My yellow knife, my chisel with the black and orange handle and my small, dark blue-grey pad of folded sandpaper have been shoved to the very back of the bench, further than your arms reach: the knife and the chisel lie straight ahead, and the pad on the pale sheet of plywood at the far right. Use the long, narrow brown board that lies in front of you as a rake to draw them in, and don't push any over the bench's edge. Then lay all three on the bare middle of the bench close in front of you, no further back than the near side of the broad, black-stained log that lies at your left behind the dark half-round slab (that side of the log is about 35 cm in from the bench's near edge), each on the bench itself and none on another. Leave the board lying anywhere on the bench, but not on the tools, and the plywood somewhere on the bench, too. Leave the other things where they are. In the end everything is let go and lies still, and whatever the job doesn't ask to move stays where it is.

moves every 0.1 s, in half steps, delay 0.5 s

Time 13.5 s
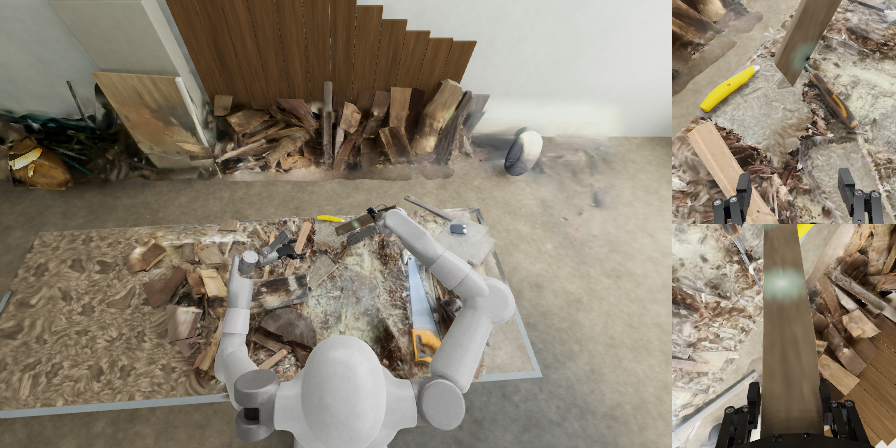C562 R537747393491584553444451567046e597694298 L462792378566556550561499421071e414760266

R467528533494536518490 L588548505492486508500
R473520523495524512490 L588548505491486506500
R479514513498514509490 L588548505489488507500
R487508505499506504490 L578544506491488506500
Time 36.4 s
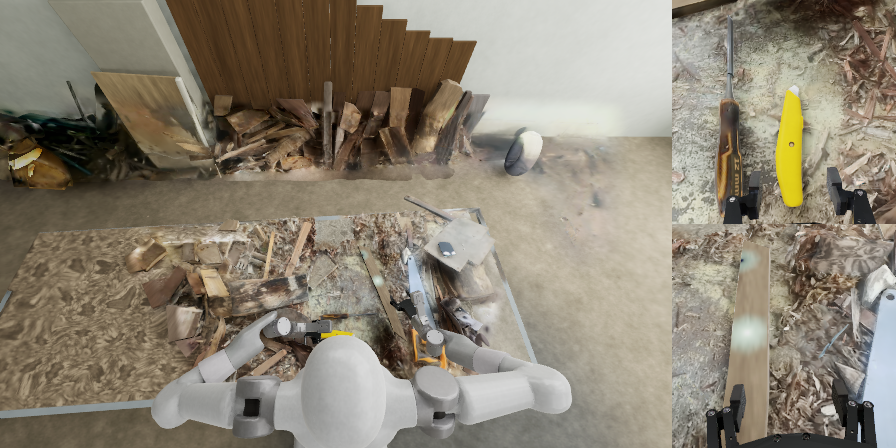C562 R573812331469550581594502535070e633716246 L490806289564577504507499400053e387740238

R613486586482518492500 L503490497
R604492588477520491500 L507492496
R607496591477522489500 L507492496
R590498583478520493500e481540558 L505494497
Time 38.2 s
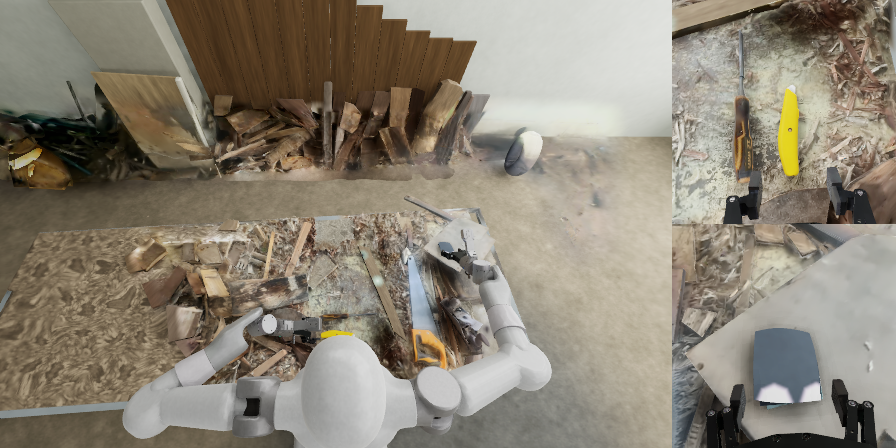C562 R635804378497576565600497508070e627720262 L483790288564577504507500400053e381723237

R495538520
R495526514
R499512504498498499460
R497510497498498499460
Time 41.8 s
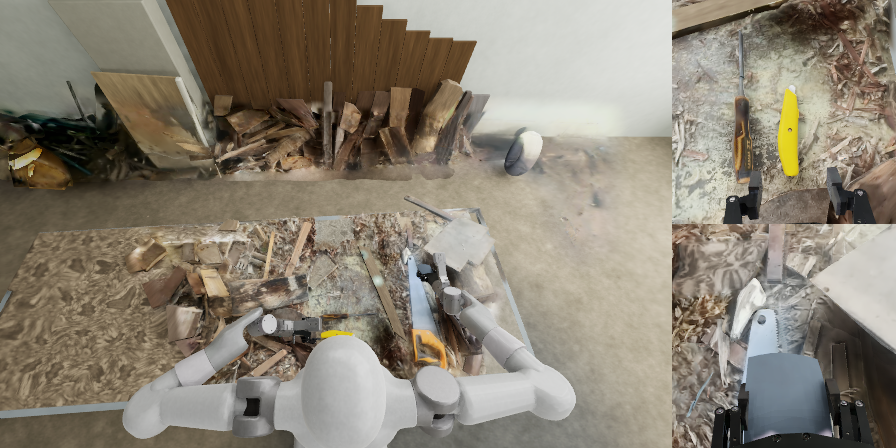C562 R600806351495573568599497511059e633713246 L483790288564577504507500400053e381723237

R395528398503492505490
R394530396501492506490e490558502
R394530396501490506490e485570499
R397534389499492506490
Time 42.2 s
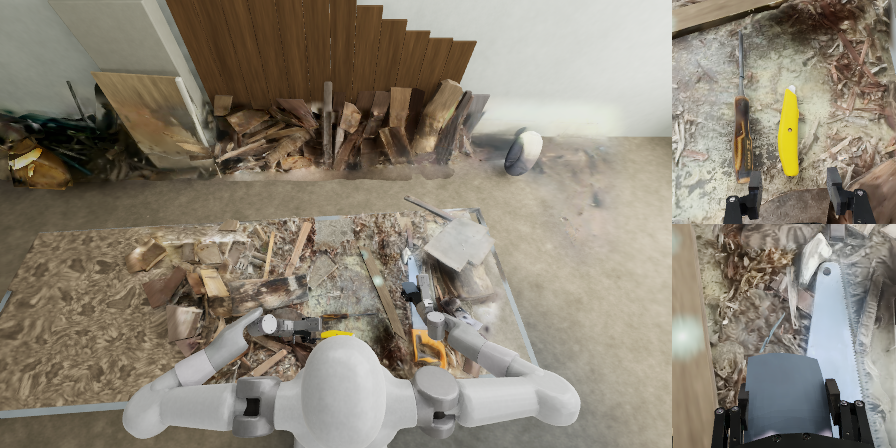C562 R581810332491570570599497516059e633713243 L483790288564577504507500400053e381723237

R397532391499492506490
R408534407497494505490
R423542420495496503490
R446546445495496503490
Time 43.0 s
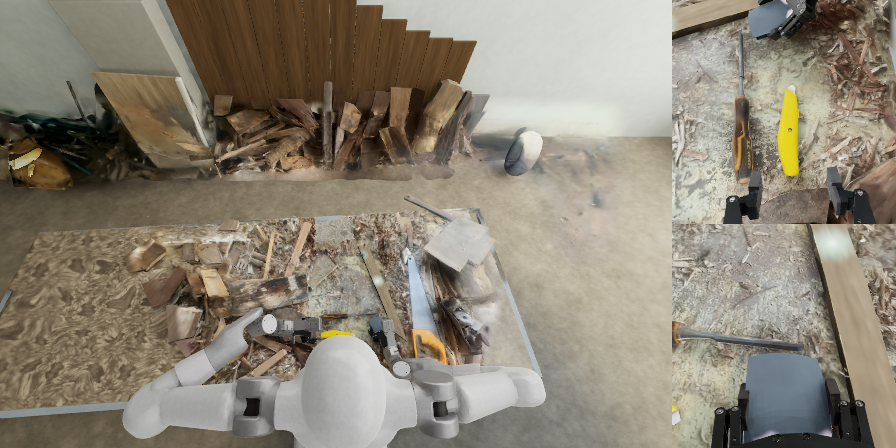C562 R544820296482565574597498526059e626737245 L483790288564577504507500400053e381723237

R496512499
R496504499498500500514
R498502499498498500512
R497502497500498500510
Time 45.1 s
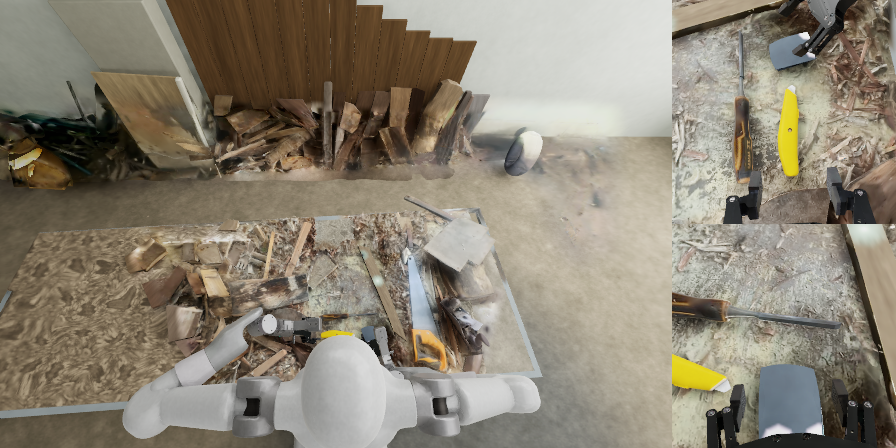C562 R537816288479567571596500528070e625741240 L483790288564577504507500400053e381723237

hold
hold
hold
hold
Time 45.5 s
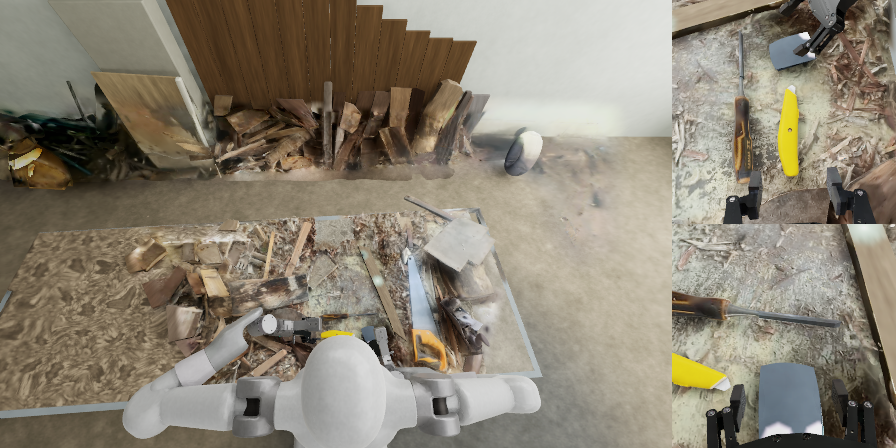C562 R537816288480567571596500528070e625741240 L483790288564577504507500400053e381723237

hold
hold
hold
hold
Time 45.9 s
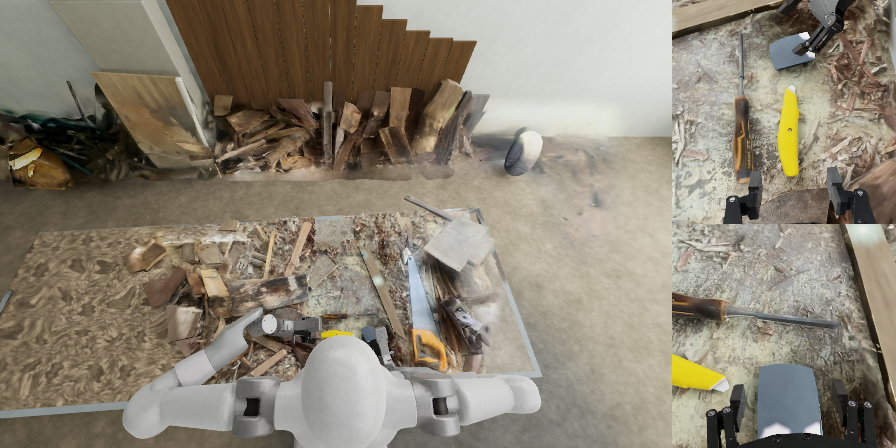C562 R537816288480567571596500528070e625741240 L483790288564577504507500400053e381723237

hold
hold
hold
hold
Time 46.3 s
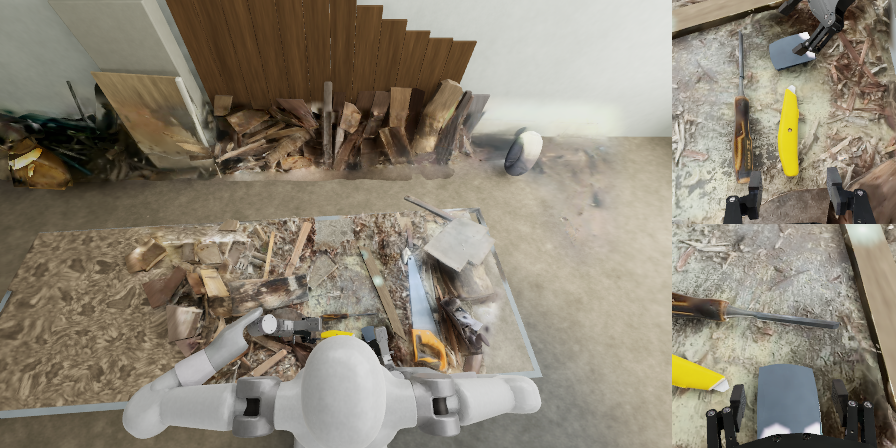C562 R537816288480567571596500528070e625741240 L483790288564577504507500400053e381723237

done
